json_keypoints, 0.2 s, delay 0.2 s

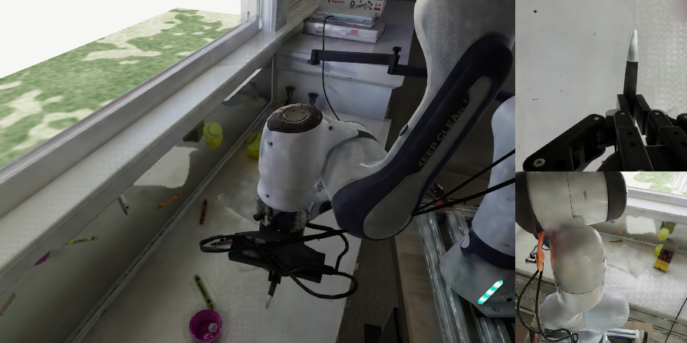R 415 129 85, 4 0 -100, 100 -7 4, 12. Camera 378 511 645, 15 -77 -63, -98 -19 0
{"arm": {"points": [410.8, 129.6, 205.4, 399.1, 130.6, 84.9, 431.4, 128.2, 86.1]}}

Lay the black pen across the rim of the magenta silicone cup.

{"arm": {"points": [475.6, 166.5, 199.1, 466.1, 163.3, 79.1, 485.0, 169.8, 79.1]}}
